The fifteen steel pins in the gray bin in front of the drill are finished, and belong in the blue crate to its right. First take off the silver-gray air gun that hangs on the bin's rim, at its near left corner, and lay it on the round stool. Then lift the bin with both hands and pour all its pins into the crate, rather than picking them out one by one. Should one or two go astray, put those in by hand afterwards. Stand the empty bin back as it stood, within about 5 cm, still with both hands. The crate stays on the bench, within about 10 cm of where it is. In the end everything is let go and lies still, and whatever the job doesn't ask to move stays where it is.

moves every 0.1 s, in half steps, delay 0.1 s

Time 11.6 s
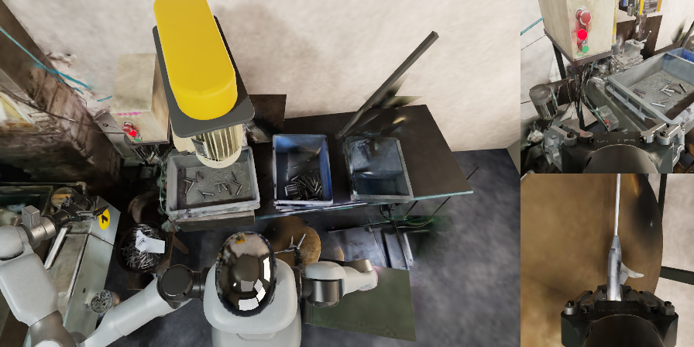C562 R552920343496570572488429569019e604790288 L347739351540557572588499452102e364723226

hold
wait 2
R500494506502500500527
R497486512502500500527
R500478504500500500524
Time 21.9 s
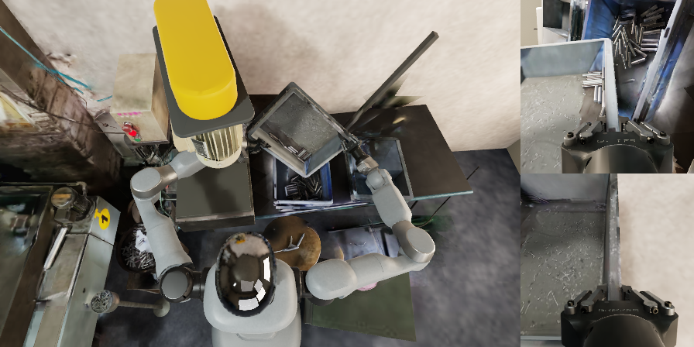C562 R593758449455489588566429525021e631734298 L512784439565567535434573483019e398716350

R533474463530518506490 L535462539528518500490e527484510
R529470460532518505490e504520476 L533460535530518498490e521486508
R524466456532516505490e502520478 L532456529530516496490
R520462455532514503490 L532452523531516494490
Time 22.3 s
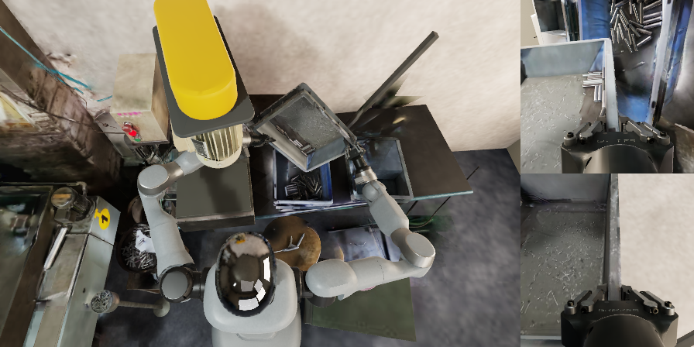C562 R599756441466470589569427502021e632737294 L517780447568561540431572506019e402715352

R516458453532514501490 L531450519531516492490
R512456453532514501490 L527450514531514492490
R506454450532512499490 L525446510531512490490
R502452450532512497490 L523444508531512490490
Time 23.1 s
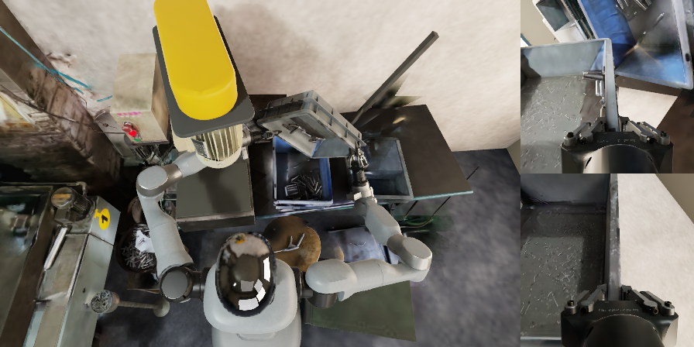C562 R600744419477434572559432457021e631741292 L524765451581535547443564551019e400716352

R491458457529510494490 L510446495527510488490e494490496
R493462465524508496490 L508448495523508490490
R494470473518506497490e497520492 L509456493517506491490
R496476478514506497490e497522490 L507466493513506493490
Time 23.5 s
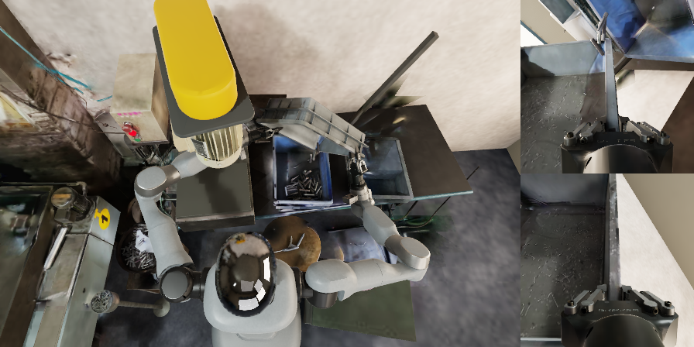C562 R598738411477424561554438443020e631743292 L525758451585522548449558564019e399716351

R501484488508504499490 L507478493506504495490
R502488496 L508484495
R504490500 L506486496
R504488500 L506484496
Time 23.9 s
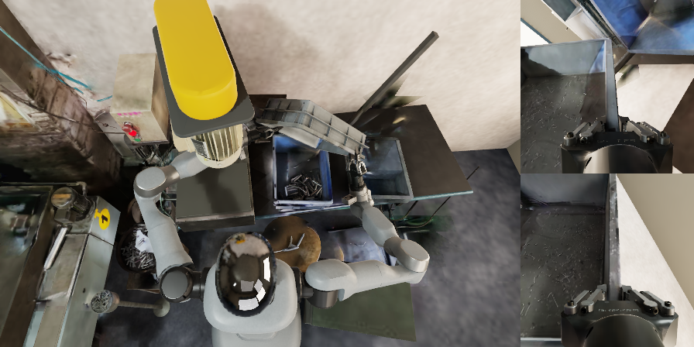C562 R597737410477423560552438441020e631745291 L525757451586520547450557566019e399716351

R504488500 L506484496
R504488500 L506484496
R504490500 L506486496
R504494500 L506490496
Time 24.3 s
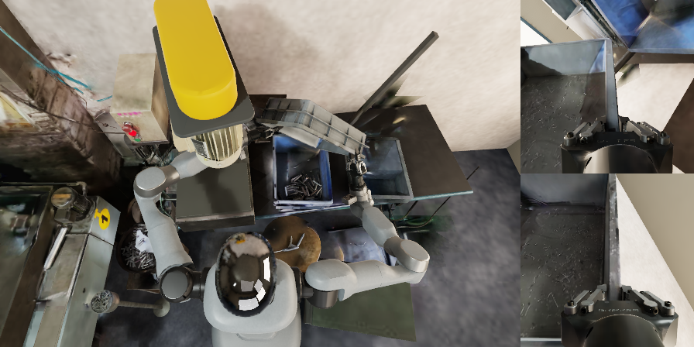C562 R597737410477423559553439441020e631745291 L525756451586520547450557566019e399716351

R504496500 L506492496
R504496500 L506492495
R504496500 L506492495
R504496500 L506492496
R502496500 L504494496
R502496500 L504494494
R501492508496498500490 L501500492496500498490
R499490516492496499490 L495504490492496497490
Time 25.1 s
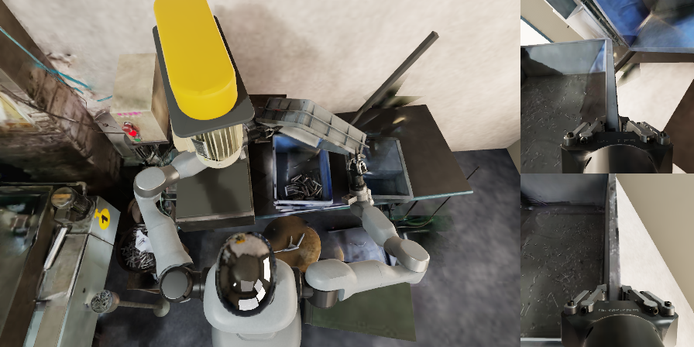C562 R597736410477423559553439441020e631745290 L525756451586520548451557566020e398716350

R492484523486492497490 L487512483484492497490
R488480529480488494490 L482518476480490494490
R481474537474486494490 L475522468472488494490
R477472542468484493490 L471528462466486493490
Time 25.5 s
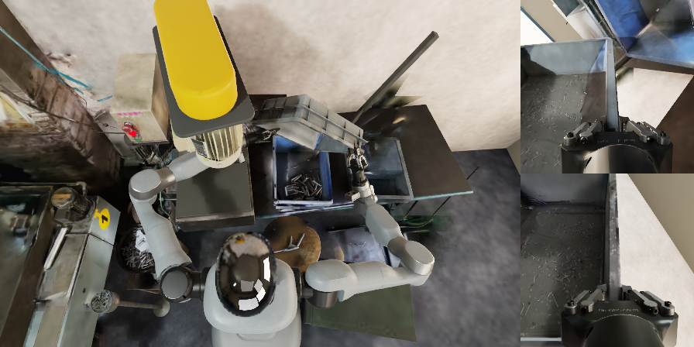C562 R595734416471432567555431453020e632741288 L520760448583523551448566554020e394717348

R469472540462484493490 L470526449460486493490
R467470533458486493490 L471524441456488492490e460484471
R460478521454488492490 L470524427454492492490e459480467
R457484509452490494490 L469524415452494494490
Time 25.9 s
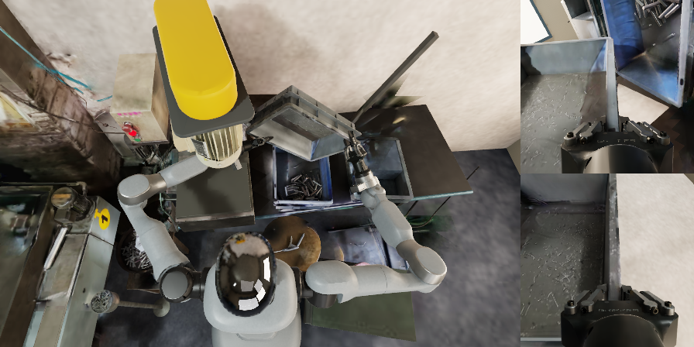C562 R588731425460456580555418482020e634733281 L512767439578535551447581525020e385716342

R452498494448492494490 L464524397448494496490
R451504484448492494490 L463520387448494496490
R448510478450488494490 L462514375450492496490
R446518478452484496490 L460512368450488496490
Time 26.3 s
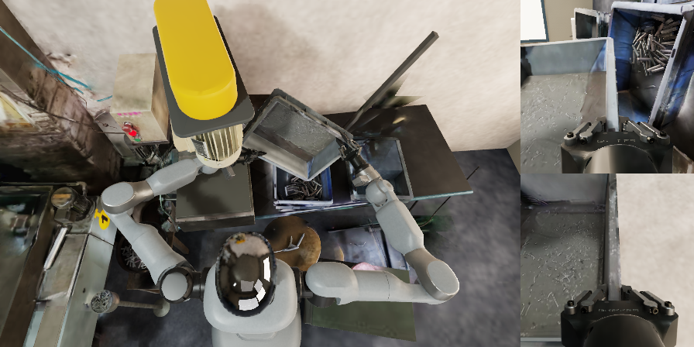C562 R578733424452495588551418524020e635726272 L503774415577552538450585484020e374714332

R439526479454482496490 L459506364452484496490
R435532481454482496490 L457502364452484496490
R425540482452480496490 L453498366452482496490e444516419
R419546483452478496490 L453494368452480496490e449522414
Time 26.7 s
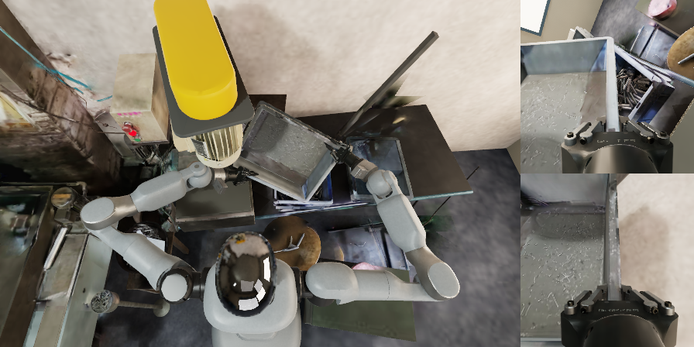C562 R566740420443523579546429554020e635727275 L495776391574561528456576452020e364714319

R407554484454476496490 L448492373454480496490
R397562486452476496490 L442490379454478496490
R384564491454476496490 L436488395456478494490
R376566496456474494490e455532633 L431490406458478493490
